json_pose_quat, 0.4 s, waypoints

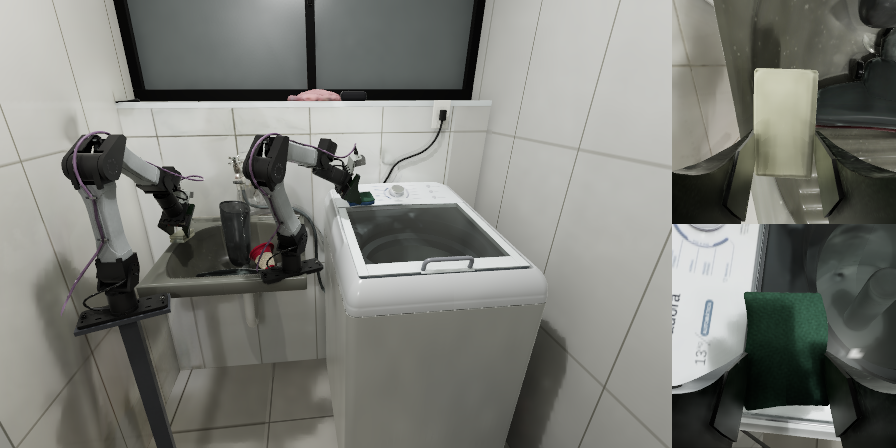R 119 -534 183, -13 -87 -48, -96 24 -17, 64. L 337 75 66, 52 -21 -83, -44 -90 -5, 50. Camera -873 43 535, 83 -41 -38, -45 -90 0
{"right": {"position": [0.119, -0.534, 0.183], "rotation": [0.353, 0.493, -0.704, 0.371], "gripper": 0.064}, "left": {"position": [0.337, 0.075, 0.066], "rotation": [0.043, 0.930, -0.223, 0.291], "gripper": 0.050}}

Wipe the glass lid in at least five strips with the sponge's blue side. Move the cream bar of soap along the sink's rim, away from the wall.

{"right": {"position": [0.129, -0.537, 0.136], "rotation": [0.382, 0.456, -0.732, 0.332], "gripper": 0.024}, "left": {"position": [0.274, 0.105, 0.073], "rotation": [-0.032, 0.945, -0.022, 0.326], "gripper": 0.008}}
